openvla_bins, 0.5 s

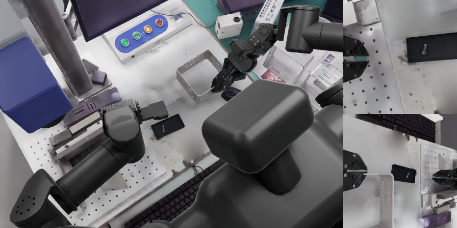R 142 -86 1138, -57 65 50, -58 -75 32, 3. L -131 88 1117, 0 37 93, 35 87 -35, 10. Camera 1117, 0 -38 -93

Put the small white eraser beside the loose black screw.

128 128 128 128 128 128 0 214 86 147 127 140 157 6
